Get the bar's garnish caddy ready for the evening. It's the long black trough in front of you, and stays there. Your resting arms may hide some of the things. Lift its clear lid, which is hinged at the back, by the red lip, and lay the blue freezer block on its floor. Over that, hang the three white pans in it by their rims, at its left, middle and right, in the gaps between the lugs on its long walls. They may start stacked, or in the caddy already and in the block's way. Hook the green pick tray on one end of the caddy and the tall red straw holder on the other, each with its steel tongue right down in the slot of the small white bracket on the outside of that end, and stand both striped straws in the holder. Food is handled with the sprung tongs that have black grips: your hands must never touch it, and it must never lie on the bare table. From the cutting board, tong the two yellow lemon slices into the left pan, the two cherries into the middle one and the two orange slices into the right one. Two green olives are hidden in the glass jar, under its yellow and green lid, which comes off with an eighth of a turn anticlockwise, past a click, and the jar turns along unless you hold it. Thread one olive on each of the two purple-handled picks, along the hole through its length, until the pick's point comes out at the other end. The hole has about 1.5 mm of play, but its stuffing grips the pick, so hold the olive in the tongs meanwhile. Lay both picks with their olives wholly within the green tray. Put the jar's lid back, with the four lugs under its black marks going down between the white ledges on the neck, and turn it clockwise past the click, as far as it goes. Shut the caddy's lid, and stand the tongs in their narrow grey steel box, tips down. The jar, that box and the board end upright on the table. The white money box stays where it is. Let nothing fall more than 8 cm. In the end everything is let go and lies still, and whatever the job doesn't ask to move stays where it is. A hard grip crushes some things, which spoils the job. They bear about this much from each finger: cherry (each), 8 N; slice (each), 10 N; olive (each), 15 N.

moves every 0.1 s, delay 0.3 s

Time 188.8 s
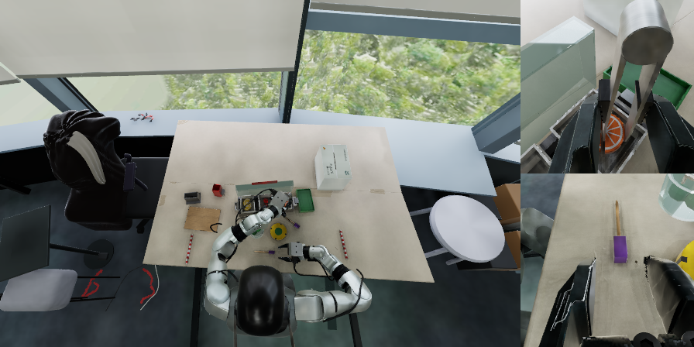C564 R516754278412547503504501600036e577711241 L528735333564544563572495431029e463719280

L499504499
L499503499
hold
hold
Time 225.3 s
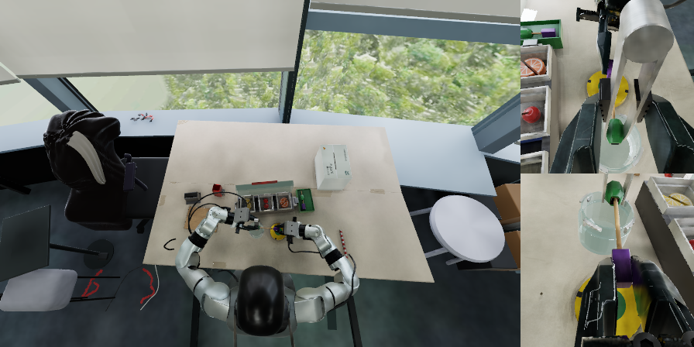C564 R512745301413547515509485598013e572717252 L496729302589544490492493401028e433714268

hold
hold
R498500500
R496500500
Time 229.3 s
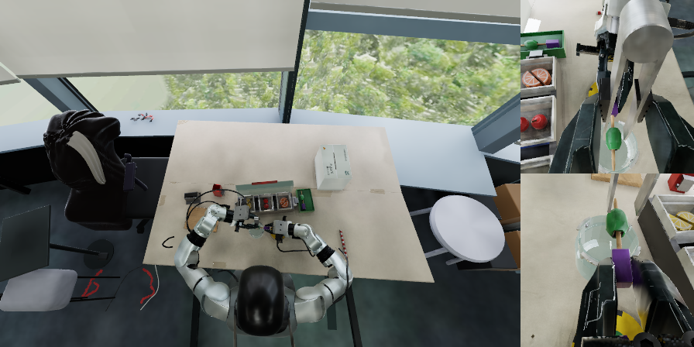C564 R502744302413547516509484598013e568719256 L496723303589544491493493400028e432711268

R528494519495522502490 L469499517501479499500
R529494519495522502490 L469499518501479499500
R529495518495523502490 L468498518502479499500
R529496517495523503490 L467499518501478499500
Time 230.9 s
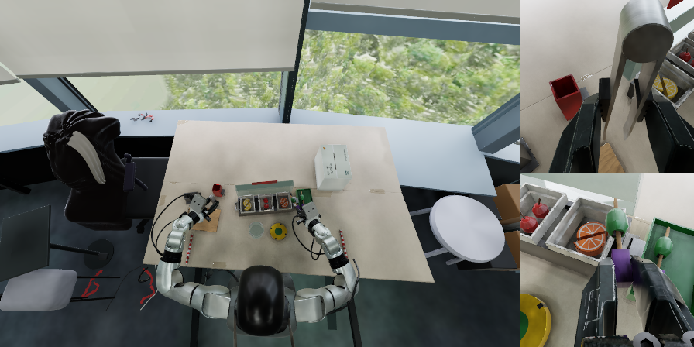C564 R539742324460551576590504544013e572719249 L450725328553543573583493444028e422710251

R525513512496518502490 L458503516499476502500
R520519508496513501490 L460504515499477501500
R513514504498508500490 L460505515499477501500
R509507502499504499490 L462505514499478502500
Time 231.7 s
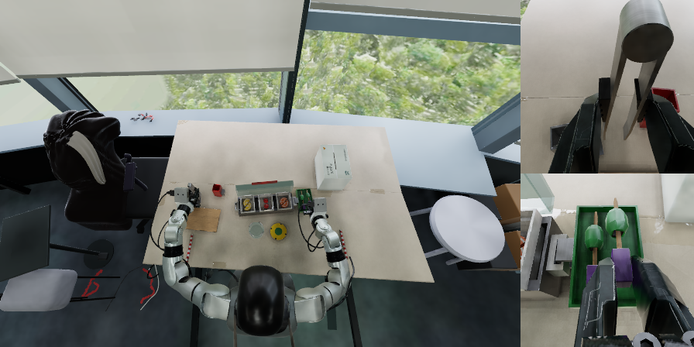C564 R552748330486556581599510510013e568723252 L426726340511542590599491493028e425714256

R503501500 L482505505499490502500
R502501500 L487507503499493503500
L491507503499495503500
L493508502500496503500
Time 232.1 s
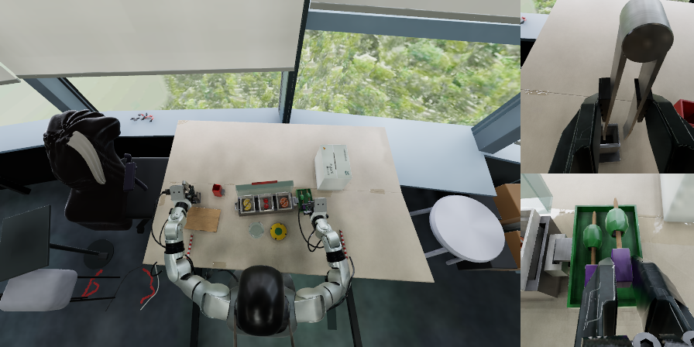C564 R552748330486556581599510510013e568723252 L420727343499543590599490506028e427714259

L494508502500497502500
L494507502500497502500
L493508501499497503500
L496505501499498503500
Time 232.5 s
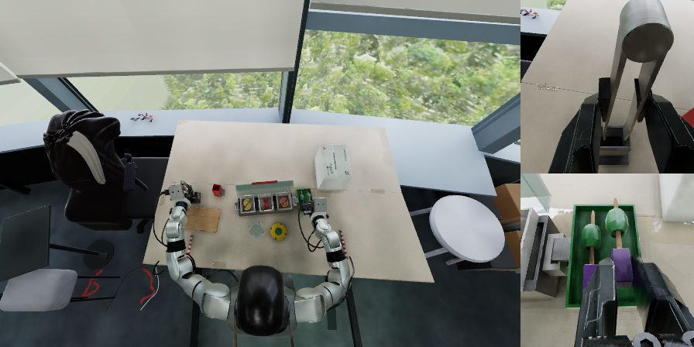C564 R552748330487557581599510510013e568723252 L417730344493544590599491512028e428715260

L497501501
hold
hold
hold
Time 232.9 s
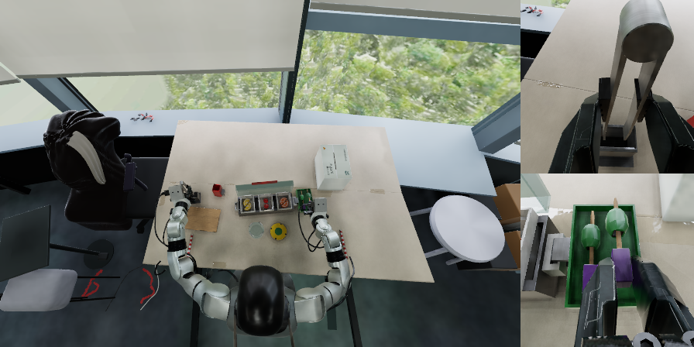C564 R553748330487557581599509510013e568723252 L416732344491544589598491515028e428716261

hold
hold
hold
hold
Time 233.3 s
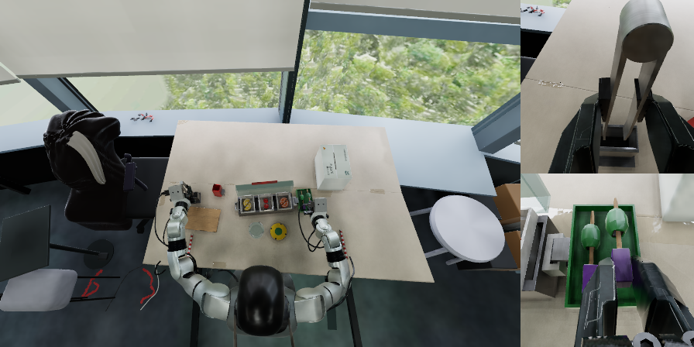C564 R553748330487557581599509510013e568723252 L416732344490544589599492515028e428716261

R501503499501500500490
R501507499502500499490
R500505500
R498504501
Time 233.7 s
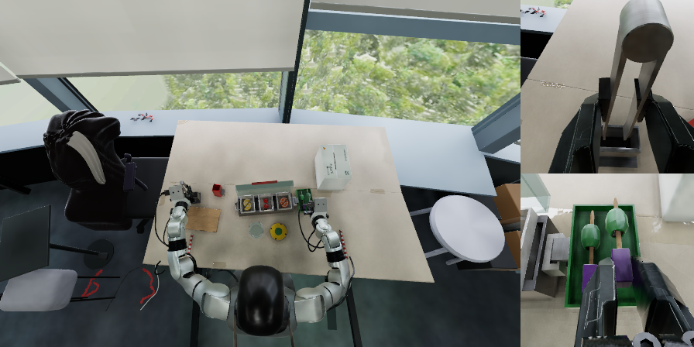C564 R553748330487557581599509509013e568723252 L416732344489544589599493515028e428716261

R497507500
R497509500
R497509500
R497507500
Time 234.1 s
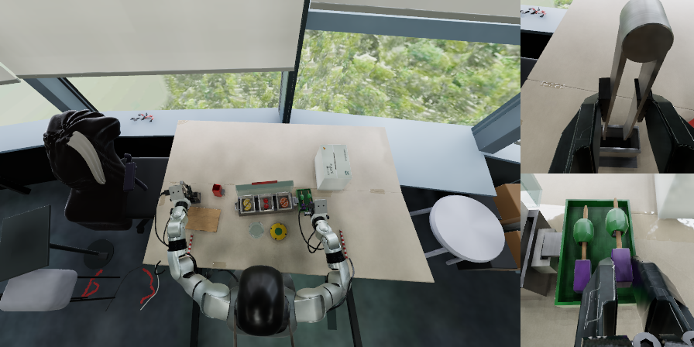C564 R554750330489555582599507509013e568724251 L416732344489544589599493515028e428716261

R497505500
R497502500
R497501500
R497501500
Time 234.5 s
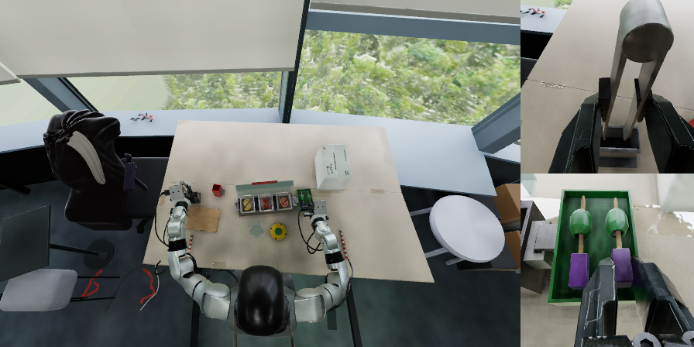C564 R554753330489555582599507509013e567725250 L416732344489544589599493515028e428716261

R497501500
R498501500
hold
hold
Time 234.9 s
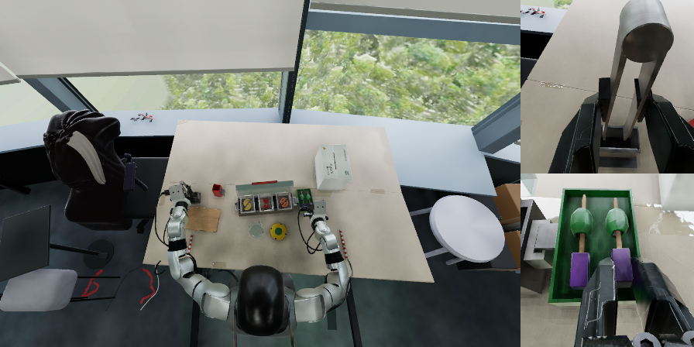C564 R554753330488555582599508509013e567725250 L416732344489544589599493515028e428716261

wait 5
R500500500500500500514
R500500500500500501512
R500500500500500500509
hold
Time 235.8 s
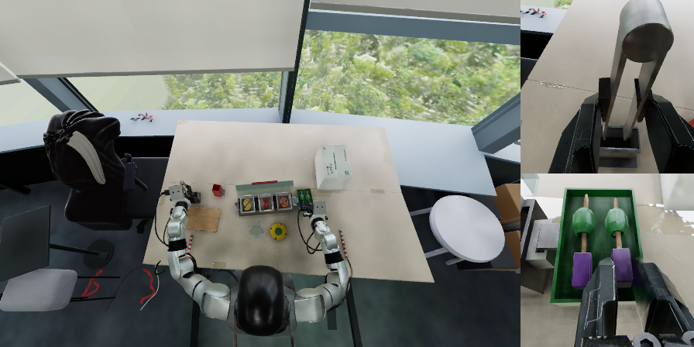C564 R553753330488555582599508509013e567725250 L416732344489544589599493515028e428716261

hold
hold
R501486494 L500505500499502500500
R501475489 L500509499499503500500
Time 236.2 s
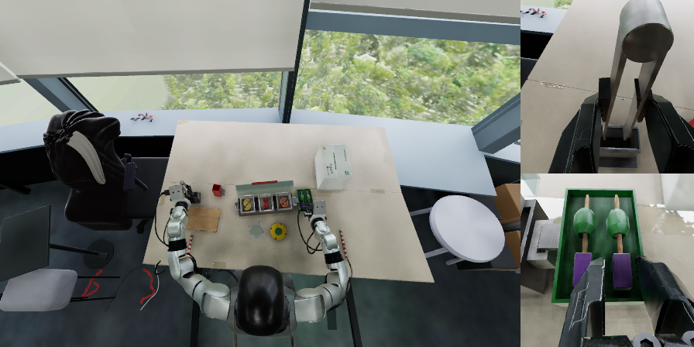C564 R553753330487555583599508510023e567725250 L416732344489544589599493515028e428716261

R499472489 L499511499
R499482495 L498517499
R500493498 L499521499
R500497499 L500523499
R500497500 L499515499
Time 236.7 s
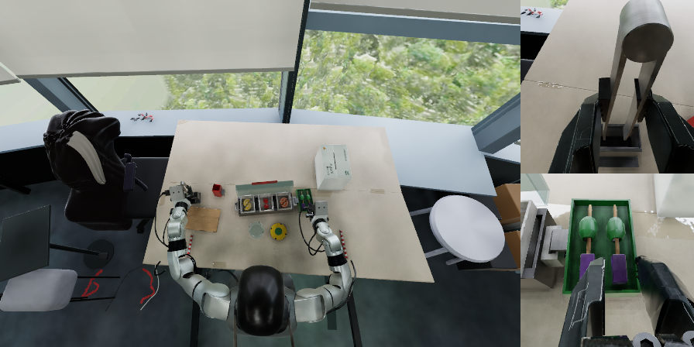C564 R553747327488555582599508510023e569723249 L416734344491544589599494513028e428716260

R501498500 L499513499
R501498500 L499514499
L500515499
L500513499
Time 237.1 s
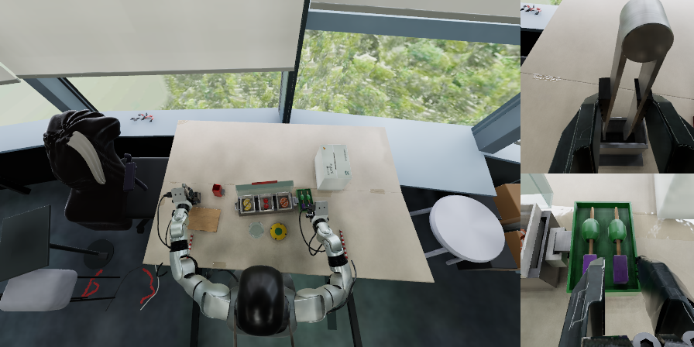C564 R553746327488555582599508510023e569723249 L416739344491544589599494513028e429718260

L500513499
L500514498
L500513498
L500510499
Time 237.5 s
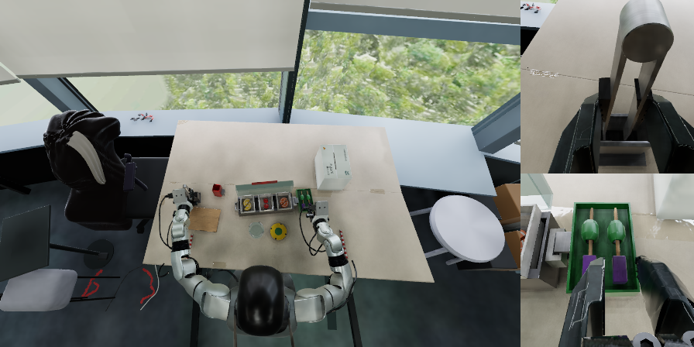C564 R553746327487555582599508510023e569723249 L416742344491544589599494513028e430720260

L500507499
L500505499
L501503499
L501504499
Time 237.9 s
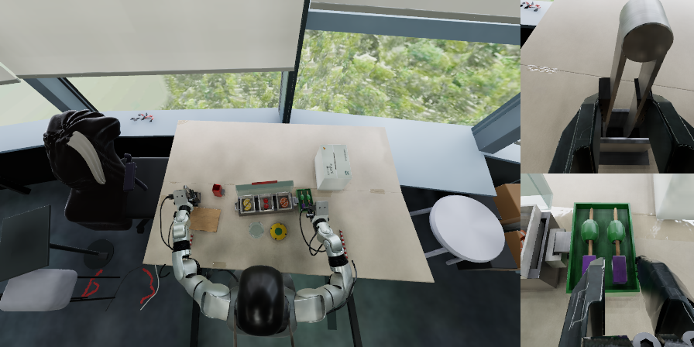C564 R553746327487555582599508510023e569723249 L415744344491544589599494513028e430720260

L501503499
L501503499
L500503499
L500503499
L500502499
L500502499
L500502499
L500502500
L500502499
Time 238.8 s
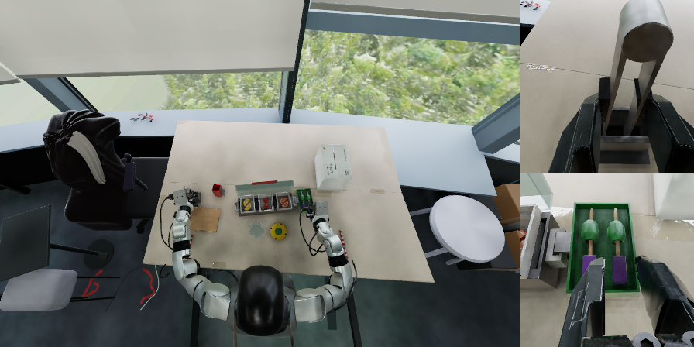C564 R553746327487555582599508510023e569723249 L415745344491544589599494513028e430721260

L500502499
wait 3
L501502500499500500531
L500501500499500500531
L501500500499501500517
L498495502
L498495502
L498495502
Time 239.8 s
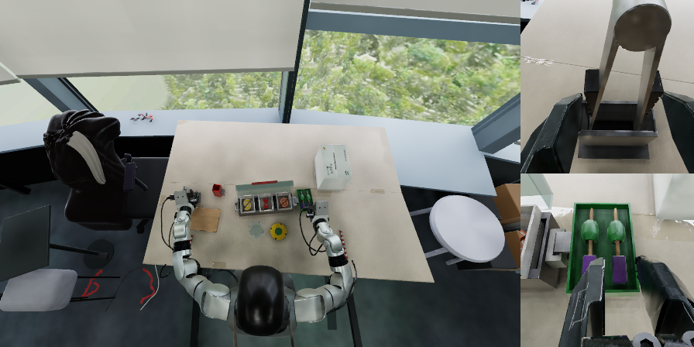C564 R553746327487555582599508510023e569723249 L416747344492546588599493513058e430721260

L499496501
R511503490493500499517 L501493493
R523506480485500497517 L502490485
R530509473480499496509 L505487480
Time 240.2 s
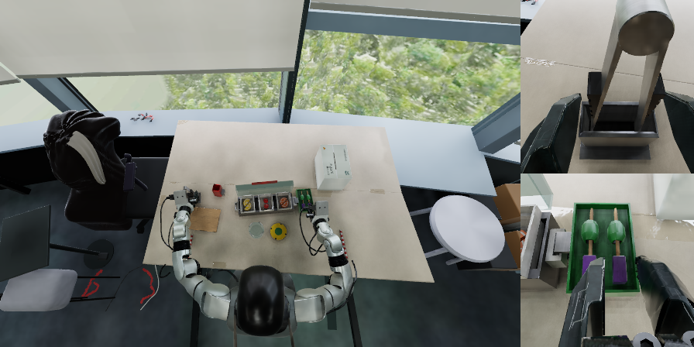C564 R553746327487555582599508510023e570722249 L415746344492546588599494513059e430721259

R530512471478499497500 L507485481
R530511472478499497500 L513482483503501499500
R530510472478500497500 L518481485504502499500
R528511473479500497500 L529479493506503499500
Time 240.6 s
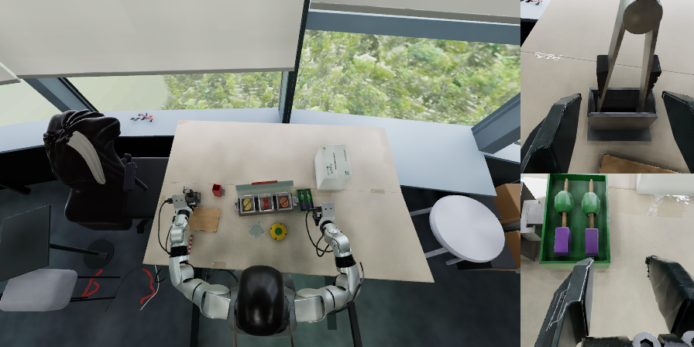C564 R562747320490569572599504509039e573717248 L415744338491546588599495513059e427721254

R526512474480500498500 L535479500507504500500
R523510479484500498500 L532483503507504500500
R528510477483501496500 L531492505504506501500
R531511474481501495500 L533498508503508501500
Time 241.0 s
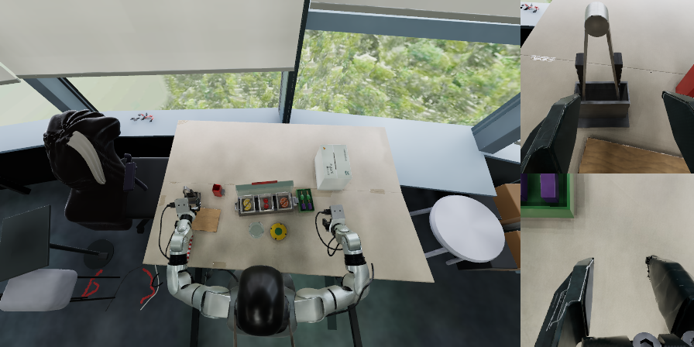C564 R571749311492584553599504510039e577708248 L422738334493542590599495510059e426722249

R525509480486501495500 L524501506502506501500
R525510479486501496500 L515510506500507502500
R524508480486501496500 L511516508498508502500
R527506481486501495500 L510519509497509502500
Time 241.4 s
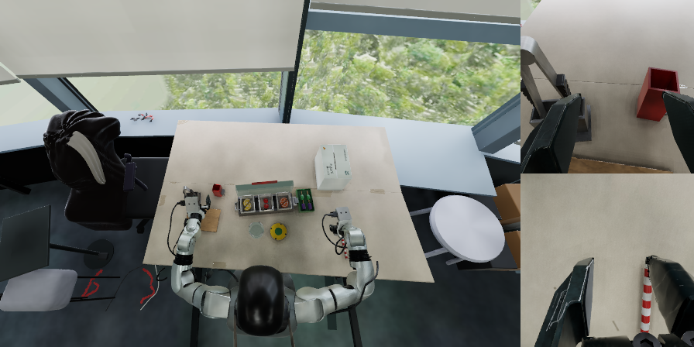C564 R579751304493593536599503511039e577702250 L434735336500537593600495502059e428724250

R520507485490502496500 L506515506498505501500
R514505490494502497500 L508510504499504500500
R509502495498502498500 L510506505501504500500
R507500498 L510505505502505500500
